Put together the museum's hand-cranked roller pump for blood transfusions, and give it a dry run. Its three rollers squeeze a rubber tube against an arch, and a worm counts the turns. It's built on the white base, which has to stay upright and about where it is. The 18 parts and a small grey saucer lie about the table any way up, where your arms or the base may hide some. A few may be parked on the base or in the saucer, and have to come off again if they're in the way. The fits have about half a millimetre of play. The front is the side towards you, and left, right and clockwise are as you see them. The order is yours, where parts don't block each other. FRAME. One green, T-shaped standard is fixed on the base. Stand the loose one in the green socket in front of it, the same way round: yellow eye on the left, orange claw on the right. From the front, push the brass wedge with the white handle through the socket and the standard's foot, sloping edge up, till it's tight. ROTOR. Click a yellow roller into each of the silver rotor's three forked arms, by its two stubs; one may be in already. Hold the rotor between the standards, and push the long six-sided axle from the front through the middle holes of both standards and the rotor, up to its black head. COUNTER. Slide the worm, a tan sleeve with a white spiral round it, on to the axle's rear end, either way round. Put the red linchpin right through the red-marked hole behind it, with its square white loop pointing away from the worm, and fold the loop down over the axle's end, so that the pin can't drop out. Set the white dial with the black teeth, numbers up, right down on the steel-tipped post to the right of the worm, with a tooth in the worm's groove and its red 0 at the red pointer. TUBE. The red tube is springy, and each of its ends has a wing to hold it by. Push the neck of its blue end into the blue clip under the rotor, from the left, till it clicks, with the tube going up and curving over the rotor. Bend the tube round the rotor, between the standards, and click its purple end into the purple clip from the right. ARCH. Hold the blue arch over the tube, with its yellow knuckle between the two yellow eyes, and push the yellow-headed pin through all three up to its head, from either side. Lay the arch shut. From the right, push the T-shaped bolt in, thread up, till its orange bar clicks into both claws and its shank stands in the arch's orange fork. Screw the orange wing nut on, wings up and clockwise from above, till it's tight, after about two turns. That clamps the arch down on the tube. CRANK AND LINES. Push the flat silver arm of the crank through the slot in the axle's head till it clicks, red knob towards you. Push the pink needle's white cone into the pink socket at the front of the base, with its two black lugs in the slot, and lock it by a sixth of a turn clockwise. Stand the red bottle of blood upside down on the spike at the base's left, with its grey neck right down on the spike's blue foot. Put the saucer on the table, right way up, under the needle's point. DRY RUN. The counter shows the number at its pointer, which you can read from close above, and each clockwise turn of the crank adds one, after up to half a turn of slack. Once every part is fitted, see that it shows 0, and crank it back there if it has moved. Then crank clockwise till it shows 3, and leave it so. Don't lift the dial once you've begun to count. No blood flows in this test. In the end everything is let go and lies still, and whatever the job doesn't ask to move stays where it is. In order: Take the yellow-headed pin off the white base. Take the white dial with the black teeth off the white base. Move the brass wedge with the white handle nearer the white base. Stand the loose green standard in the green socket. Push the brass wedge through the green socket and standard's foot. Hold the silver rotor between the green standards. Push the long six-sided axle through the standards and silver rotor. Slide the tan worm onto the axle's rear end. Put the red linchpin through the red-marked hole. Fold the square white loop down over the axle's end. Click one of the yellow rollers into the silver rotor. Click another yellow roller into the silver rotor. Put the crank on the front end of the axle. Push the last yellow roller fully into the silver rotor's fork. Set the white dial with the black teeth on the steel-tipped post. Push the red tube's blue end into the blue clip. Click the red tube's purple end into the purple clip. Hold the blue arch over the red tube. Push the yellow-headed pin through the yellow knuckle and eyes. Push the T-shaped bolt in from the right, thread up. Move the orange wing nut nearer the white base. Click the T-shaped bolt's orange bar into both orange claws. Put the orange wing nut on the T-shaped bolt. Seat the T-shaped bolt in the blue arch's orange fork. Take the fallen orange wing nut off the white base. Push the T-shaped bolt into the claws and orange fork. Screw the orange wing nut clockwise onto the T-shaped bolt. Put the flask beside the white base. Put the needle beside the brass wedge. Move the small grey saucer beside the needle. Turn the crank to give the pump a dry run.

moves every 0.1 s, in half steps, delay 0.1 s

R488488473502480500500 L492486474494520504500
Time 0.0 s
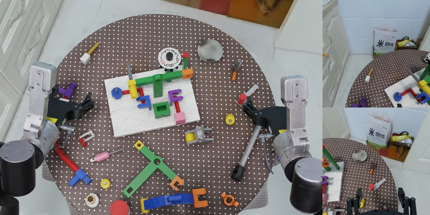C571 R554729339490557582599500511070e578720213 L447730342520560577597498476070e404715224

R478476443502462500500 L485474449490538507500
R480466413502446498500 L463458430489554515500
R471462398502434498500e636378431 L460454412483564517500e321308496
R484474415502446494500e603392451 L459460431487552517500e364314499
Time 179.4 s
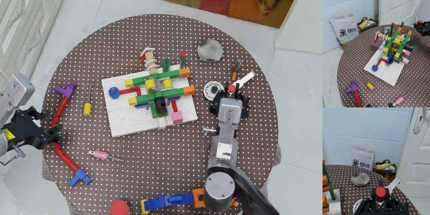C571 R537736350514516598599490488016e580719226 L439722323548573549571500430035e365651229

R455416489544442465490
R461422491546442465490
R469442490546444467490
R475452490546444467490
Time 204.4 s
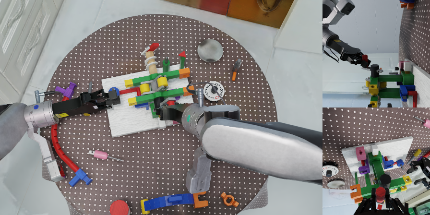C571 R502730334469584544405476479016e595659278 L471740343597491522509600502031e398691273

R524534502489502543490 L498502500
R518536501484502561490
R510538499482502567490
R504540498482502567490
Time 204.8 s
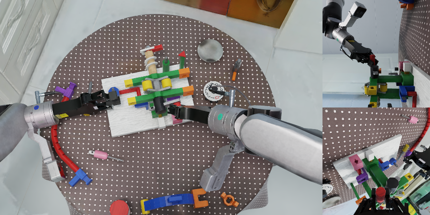C571 R505735335444573539417447481016e605664267 L471740343597491522509600502031e398693272

R496538496482502567490
R488538495482500567490
R480532493484500565490
R474528494484502561490e454584505
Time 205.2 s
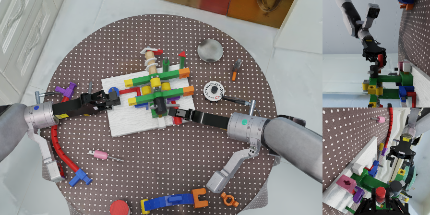C571 R503742334412536531460409490016e605677262 L471740342597491522509600502031e398693272

R472520494485500553490 Le501510492
R472514494487500549490 Le501512492
R476506496491500539490
R480504497492500531490
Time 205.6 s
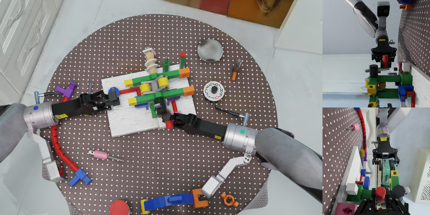C571 R498745333404503529497400500016e596690264 L470740342597492522508600502031e398694271

R488500501497502516490
R494500502
R500494504
R500494506
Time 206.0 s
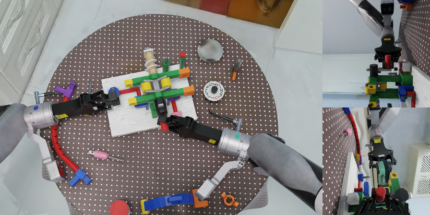C571 R496746332405494530507400502016e591695264 L470740342597491522508600502031e398694271

R500494506
R502494506
R502494506
R500494506
R500494506
R502494506
R502494506
R500494506
R500494506
R502494506
R502494506
R502494506
R500494506
R500494506
R500496504
R502496504
R502496504
R500496504
R500496504
R500496504
R502496504
R502496504500500500514
R500498502500500500510
R500498502500500500508
hold
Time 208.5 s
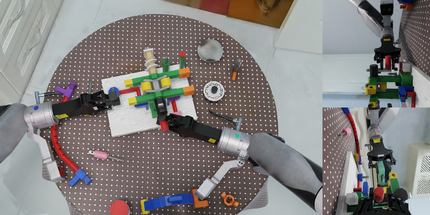C571 R496746332405494530507400502025e591695264 L470740342597491522508600502031e397694270

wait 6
R522500495 L488492495482490499500
R543502487 L477486487464480496500
R559504482501500490500 L458476475448470495500
R559504478503500478500 L456474469438464496500
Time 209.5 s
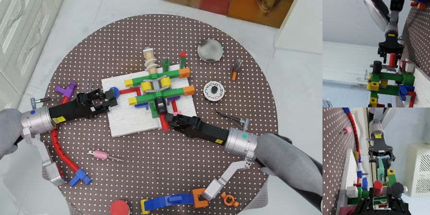C571 R501745331405495530506400502025e595693263 L468739342594495534511598485031e389691263

R553496490509502451538 L451470463436462496500
R544488501513504431538 L453472463433464494500
R555470520517504427526 L455474463433464494500
R570470533517502429508 L458474465436464496500
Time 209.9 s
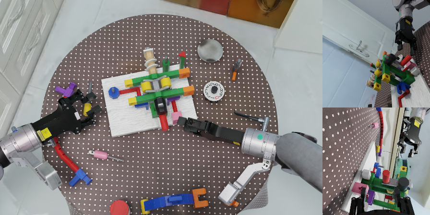C571 R511747330410531532467406497058e607680257 L459733337581514557525580445031e372676247

R575474543517502427500 L460474465436464496500
R569478542517502427500 L458470467436464496500
R549484541517502427500 L458466469438464496500
R535494542515502427500 L458464473438464496500
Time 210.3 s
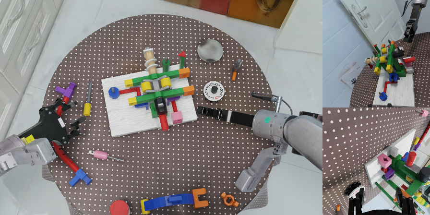C571 R527745337440570539422439491062e612668256 L450729330565542564546545423031e366659237

R509502540515500429500e454506567 L458464473438464496500
R497510540515500427500e433516583 L458462475440464498500
R482514527510498445500 L469468484454472499500
R481510519508498463500 L479472491470482498500
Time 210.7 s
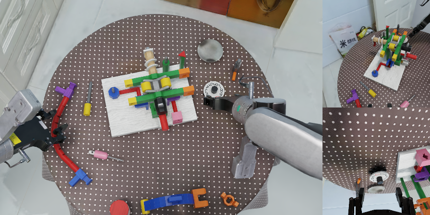C571 R532747346484586548401488489062e604667267 L441724324550568553567507426031e365649231

R493506511503500482500 L490486497486492499500
R492502503 L494492502
hold
hold
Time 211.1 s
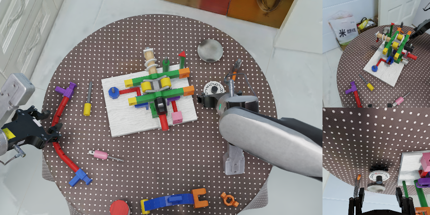C571 R531747348494587550401500489062e598668274 L440722323548573548571500430031e365649230

hold
R499522512
R497538522
R497538514
R497532510
R495528512
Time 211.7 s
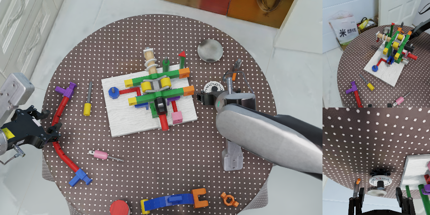C571 R531753351495587550401500489062e596670275 L439722323548573549571500430031e365649230

R495526510
R496518506500502502500
R496514504
R496514504
